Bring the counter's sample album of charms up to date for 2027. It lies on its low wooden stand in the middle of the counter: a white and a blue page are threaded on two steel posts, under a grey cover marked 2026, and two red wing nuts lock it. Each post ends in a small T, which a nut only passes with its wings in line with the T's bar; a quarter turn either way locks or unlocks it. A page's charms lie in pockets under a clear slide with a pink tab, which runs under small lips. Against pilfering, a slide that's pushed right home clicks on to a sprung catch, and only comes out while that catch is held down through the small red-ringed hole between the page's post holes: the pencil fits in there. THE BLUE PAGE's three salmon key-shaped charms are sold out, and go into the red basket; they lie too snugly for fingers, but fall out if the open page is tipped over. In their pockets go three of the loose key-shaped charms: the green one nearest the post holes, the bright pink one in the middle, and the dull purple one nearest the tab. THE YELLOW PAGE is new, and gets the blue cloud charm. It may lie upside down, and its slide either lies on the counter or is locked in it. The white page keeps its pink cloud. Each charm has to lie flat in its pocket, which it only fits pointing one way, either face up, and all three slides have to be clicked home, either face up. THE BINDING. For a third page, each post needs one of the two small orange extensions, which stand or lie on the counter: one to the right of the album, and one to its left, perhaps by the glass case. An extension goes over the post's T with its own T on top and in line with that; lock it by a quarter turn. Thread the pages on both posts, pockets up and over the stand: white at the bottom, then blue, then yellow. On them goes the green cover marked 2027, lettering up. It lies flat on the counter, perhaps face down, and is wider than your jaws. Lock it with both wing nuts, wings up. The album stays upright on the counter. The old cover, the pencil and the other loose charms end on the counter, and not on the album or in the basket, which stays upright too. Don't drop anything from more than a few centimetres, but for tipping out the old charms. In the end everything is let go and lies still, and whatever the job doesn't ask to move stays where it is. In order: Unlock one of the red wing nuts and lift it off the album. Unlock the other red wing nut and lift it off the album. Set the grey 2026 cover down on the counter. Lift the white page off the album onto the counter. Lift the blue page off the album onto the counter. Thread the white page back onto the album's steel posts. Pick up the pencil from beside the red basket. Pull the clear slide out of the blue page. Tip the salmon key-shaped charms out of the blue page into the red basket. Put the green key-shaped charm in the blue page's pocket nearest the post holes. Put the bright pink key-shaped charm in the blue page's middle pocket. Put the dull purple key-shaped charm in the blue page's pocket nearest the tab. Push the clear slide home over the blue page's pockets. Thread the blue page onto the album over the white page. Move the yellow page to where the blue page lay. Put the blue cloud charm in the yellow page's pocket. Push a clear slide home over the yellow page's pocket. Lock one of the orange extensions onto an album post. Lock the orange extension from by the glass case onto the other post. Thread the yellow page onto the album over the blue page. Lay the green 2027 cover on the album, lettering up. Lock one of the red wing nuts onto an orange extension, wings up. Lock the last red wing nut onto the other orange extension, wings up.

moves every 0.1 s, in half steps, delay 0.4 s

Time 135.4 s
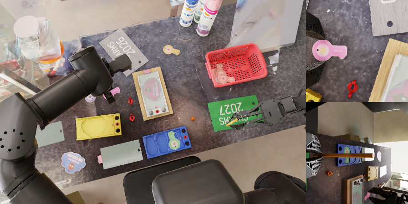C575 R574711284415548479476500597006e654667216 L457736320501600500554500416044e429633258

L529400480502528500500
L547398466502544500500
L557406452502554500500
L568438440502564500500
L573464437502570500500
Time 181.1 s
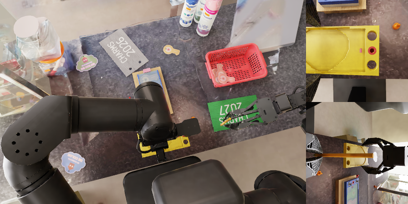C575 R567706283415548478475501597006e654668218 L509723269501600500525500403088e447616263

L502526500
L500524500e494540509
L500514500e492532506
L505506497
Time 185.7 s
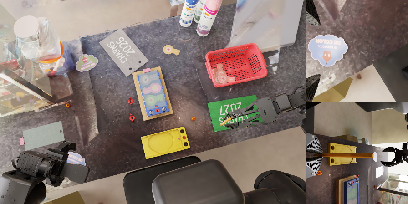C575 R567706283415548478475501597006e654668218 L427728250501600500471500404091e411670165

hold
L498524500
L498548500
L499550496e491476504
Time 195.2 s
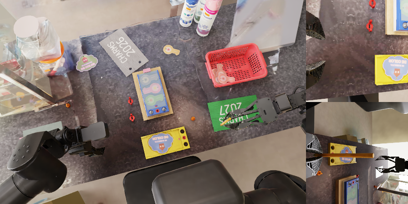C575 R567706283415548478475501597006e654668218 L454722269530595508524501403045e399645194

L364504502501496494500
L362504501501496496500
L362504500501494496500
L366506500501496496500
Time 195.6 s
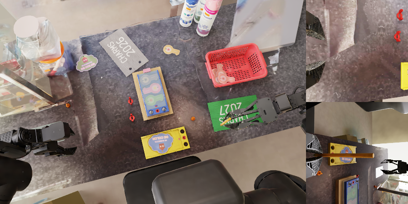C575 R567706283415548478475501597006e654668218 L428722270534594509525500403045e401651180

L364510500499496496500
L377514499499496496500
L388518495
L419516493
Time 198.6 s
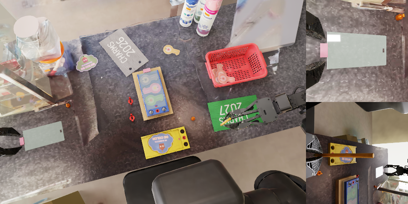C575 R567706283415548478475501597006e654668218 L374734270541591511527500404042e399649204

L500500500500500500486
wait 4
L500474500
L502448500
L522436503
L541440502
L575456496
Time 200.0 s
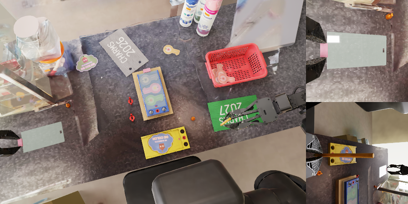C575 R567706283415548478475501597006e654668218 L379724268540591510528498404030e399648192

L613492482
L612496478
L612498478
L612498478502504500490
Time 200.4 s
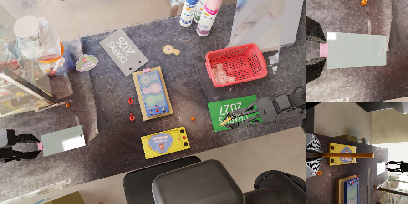C575 R567706283415548478475501597006e654668218 L402721264541591511527499404030e402652176

L613500476
L611508475
L611514475500504500490
L592528477
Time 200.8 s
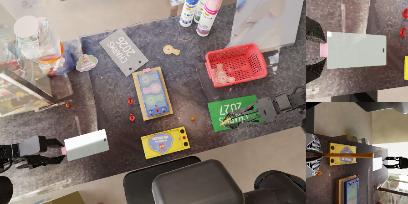C575 R567706283415548478475501597006e654668218 L425721260541590511527499404030e406655167

L573540481
L538544487
L514542491
L502524499
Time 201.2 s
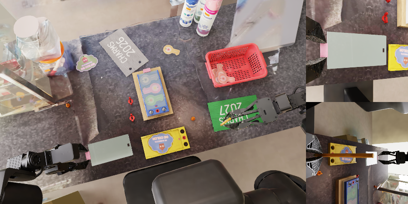C575 R567706283415548478475501597006e654668218 L446723256541591512526501403030e407656165

L500508498
hold
hold
hold
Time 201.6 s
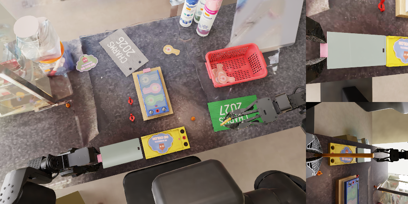C575 R567706283415548478475501597006e654668218 L453731254541591511525500403030e406655166

Re510474509
Re519446517
R503506497e519434523
R503508495
R501508494
R500502498
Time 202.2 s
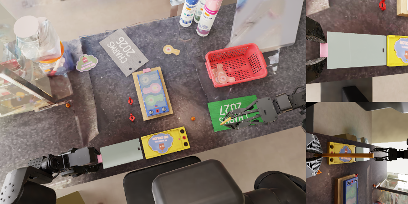C575 R567705284414547479476500597006e655666219 L453732254541591510525500403030e406655166

hold
hold
R479506495
R458516488
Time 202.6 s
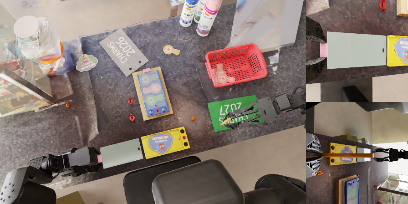C575 R567706283415548478475501597006e657658221 L453732254541591511525500403030e406655166

R426528474
R405536467
R400538461
R402538462
R424532467
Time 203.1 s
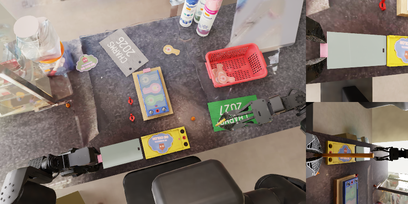C575 R561708283415548479477500597006e657658224 L453732254541591511525500403030e406655166

R442528469500496500495
R467528482
R489532485
R501524496
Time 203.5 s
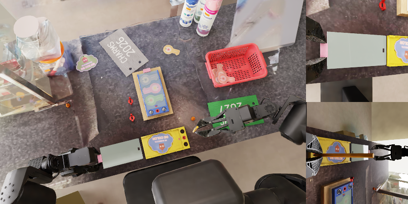C575 R542716278414547480477500597006e657655236 L453732254541591511525500403030e406655166

R501510496
hold
hold
hold
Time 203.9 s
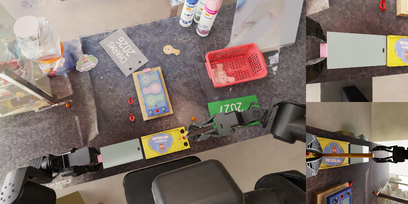C575 R536721275414547479476500597006e656652246 L453732254541591511525500403030e406655166

R502514499 L504500501
R503526497498500501495 L508502500
R505528497 L508502500
R505524495 L506500499
R501518496
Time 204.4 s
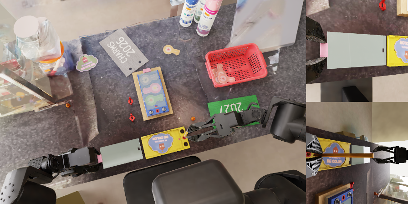C575 R536722275414547479476500597006e655651248 L453732254541591511525500403030e406655166

R501518496
R502516499
R502516499
R502512499
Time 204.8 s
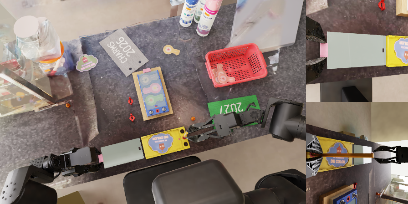C575 R536726275414546479476500597006e654649252 L454732254541591511525500403030e406655167

R503508497
R502506499
R502506499
R502506499
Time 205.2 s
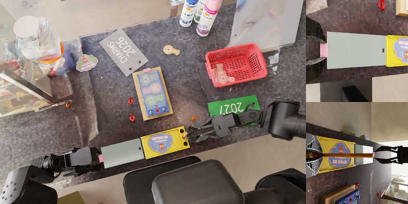C575 R536728275414546478476500597006e653648255 L454732254541591511525500403030e406655167

R502506499
R504506499
R504506499
R504506499
R504506499
R502506499
R502506499
R504506499
R504506499 L508500502
R504506499 L517500504
R504506499 L524500504
R504506499 L524500504
R504506499 L521498505
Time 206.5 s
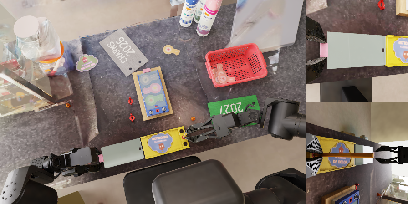C575 R535728275414546478476500597006e653648256 L454732254541591511525500403030e406655168

R504506499 L521498505
R502506499 L529500507
R504506499 L537500509
R504506499 L543500510
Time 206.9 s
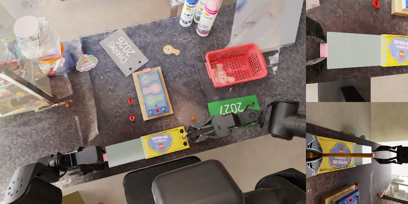C575 R535728275414546478476500597006e653648256 L459732255541591511525500403030e404654171

R504506499 L547500511
R504506499 L547498511
R504506499 L547498511
R504506499 L548498514
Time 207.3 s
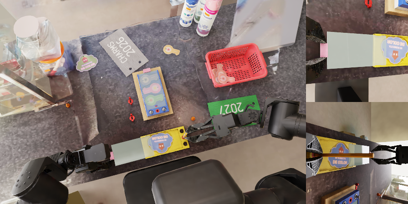C575 R535728275414546478476500597006e653648256 L465732257541590511526500403030e401652179

R502506499 L546498513
R502506499 L542498514
R504506499 L540498514
R504506499 L534500512
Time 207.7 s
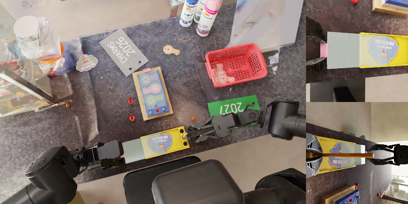C575 R536728275414546478476500597006e653648256 L475732259541590511526499403030e399647193

R504506499 L528500511
R504506499 L527500509
R502506499 L527498509
R502506500 L525498508
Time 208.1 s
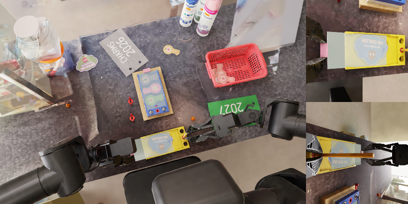C575 R536728275414546478476500597006e653648256 L484732261541591511525500403030e399641209

R502506500 L525498508
R502506499 L525500508
R504506501 L525500508
R504506501 L515498506
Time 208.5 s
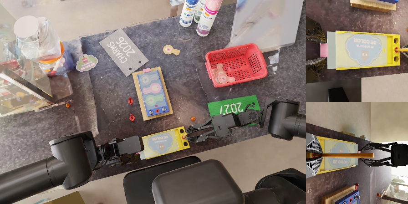C575 R536728275414546478476500597006e653648256 L489732262541591510525500403030e401639217

R504506501 L507496504
R504506501 L507496504
R502506500 L507496504
R502506500 L507496504
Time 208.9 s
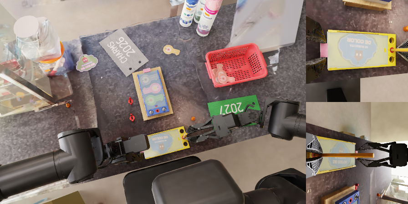C575 R536728275414546478475500597006e653648256 L493733263540591510525500403030e403638223

R504506501 L507496504
R504506501 L507496504
R504506501 L507496504
R504506501 L507496504
R504506501 L507496504
R504506501 L507496504
R504506501 L507496504
R504506501 L507496504
R504494501 L507496504
R504482501 L507496504
R500472502 L505498503
R495464503
R493472504
R492482506
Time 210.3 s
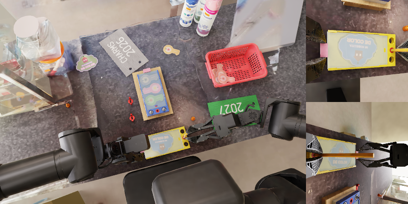C575 R536728274414547478475501597006e653649254 L493733263541591510525500403030e403638224

R495490503
R495490503
R495490503
R495490503
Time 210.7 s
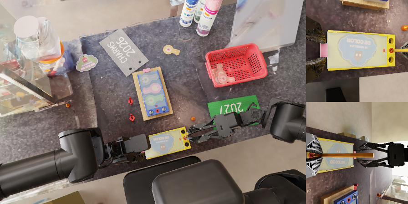C575 R537725274415547478476502597006e655651249 L494733263541591510525500403030e403638224

R495490503
R495490503
R496492501
R498494501
R498496500
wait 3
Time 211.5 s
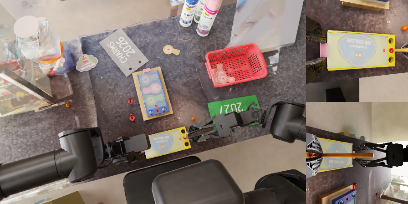C575 R536724274414547478476501597006e655651249 L494732264541591510525500403030e403638224

hold
L500500500500502500515
L500500500500502500515
L499500498498500500512
L499500498498500500505
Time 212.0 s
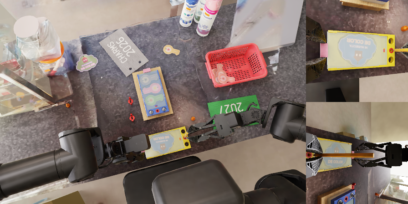C575 R536724274414546478476501597006e655651249 L494732264541591510525500403030e403638224

hold
hold
hold
hold
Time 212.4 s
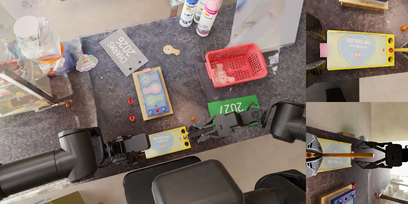C575 R536724274414546478476501597006e655651248 L494732264542590510524500403042e403638224

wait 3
R500480502 L498476500
R500458502 L498450500
R497458522517498498495 L480442516501506506491
R497472536531494493495 L460448529502510511491
R499488555548488487495 L425462554502514517493
R499498572561482484495 L401472562501518523500
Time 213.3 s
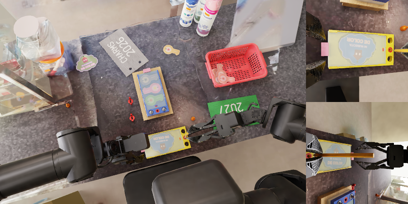C575 R536722274415547477475502597006e656651247 L494729263542591509524498403043e403637223

R496502575562478480495 L389486566498518526500
R496502575561476476495 L388494563498518526500
R497502573560474473495 L386500563498520526500
R495502573557472471495 L386502563500520525500
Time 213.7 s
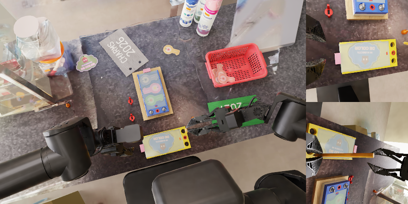C575 R537718283420558487468478592006e656651246 L482720270533594504514500401035e403631221

R497504573553468468495 L384504562500520525500
R495502573554466466495 L384504562500520527500
R498504576550466463495 L384506564502518527500
R497504573547464460495 L386508563504520526500
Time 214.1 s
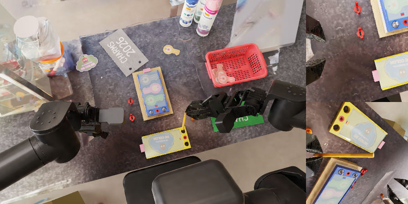C575 R537719299433574504447449568006e652645257 L458719284515599500498501400035e403628220

R498506578543462457495 L398516556505518522500
R496506575540462454495 L411524546504514519500
R496506575537462451495 L437524532501510515500
R494504575535460451495 L458522521500508508500
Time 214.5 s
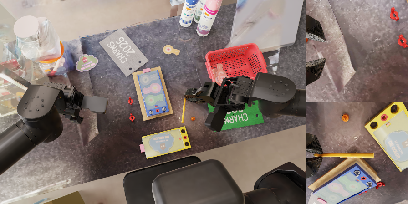C575 R537720315451585521421447531006e643634271 L434719298495600502482501402035e405626223

R496506569529466456495 L481512510
R498510559523472458495 L494506501
R498532534513482472495
R498550516505490487495
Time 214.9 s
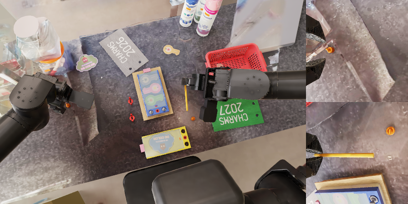C575 R537721331473590536404473495006e628624284 L418723307483598505472500404035e406626226

R504556499499496496495
R502546499
R501538496
R501532496
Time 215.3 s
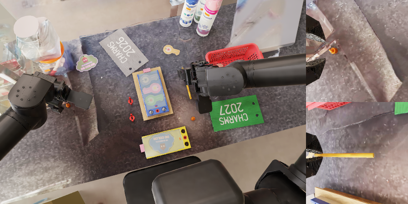C575 R536724342487588545403498476006e613618291 L416723307482598506471500404035e406627227

R500520498
R502512499
R502506499
R502504499
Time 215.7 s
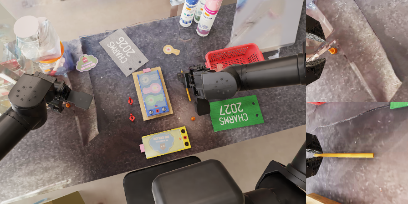C575 R536732342488588545403499476006e611622294 L416724307482598506471500404035e406627227

R502504499
R502504499
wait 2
R500502500500500498523
R500502500500500498523
R500500500500500500518
R500498502500500500507
hold
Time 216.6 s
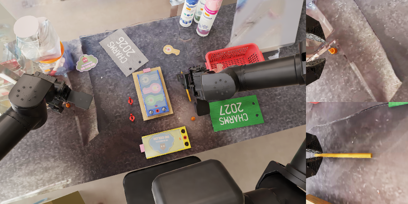C575 R537734342488589545403499475007e610623294 L416724307482598506471500404035e406627227

hold
hold
hold
hold
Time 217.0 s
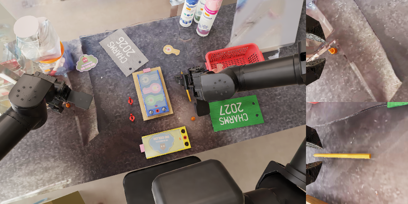C575 R537734341488589545403500475027e610623294 L416724307482598506471500404035e406627227

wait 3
R500476500
R500452500
R499440496500498502507
R501444488498496501507
R507468461490486498505
R511488439485478494500
R519500412476470490500
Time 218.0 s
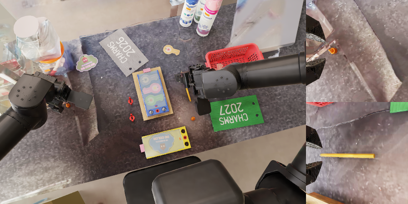C575 R537729341488589544403500474028e611620293 L416724307482598506471500404035e406627227

R522502392470462487500
R523500390473460483500
R523500390474460481500
R516500399478464482500
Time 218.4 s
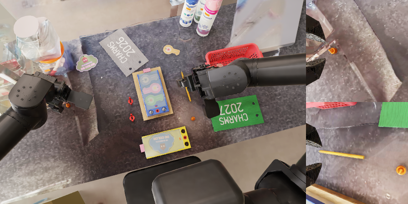C575 R538724330486593533408500462033e615615289 L416724307482598506471500404035e406627227

R514500415481468483500
R509502436486476488500
R506502458492484492500
R504504476495492495500
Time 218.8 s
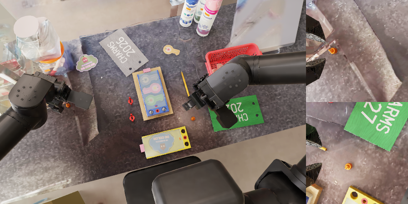C575 R543724306493599510422500437033e613611288 L416724307482598506471500404035e406627227

R500502490
R501502496
hold
hold
